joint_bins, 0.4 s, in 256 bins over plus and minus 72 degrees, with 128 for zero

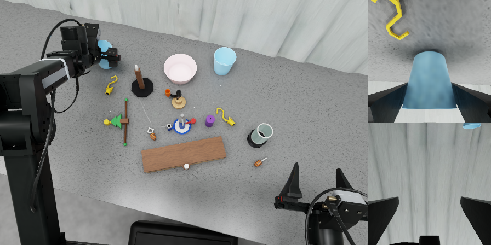R joints 1 0 0 -2 3 0, 245 -259 261, 100 -3 -7, 3 100 0, 84. L joints 10 145 104 -4 8 7, 619 339 59, 68 -1 -73, 0 100 0, 70. Camera 133 12 743, 36 2 -93, 11 -99 2

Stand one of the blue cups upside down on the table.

128 128 128 128 128 128 255 127 110 136 96 139 107 157
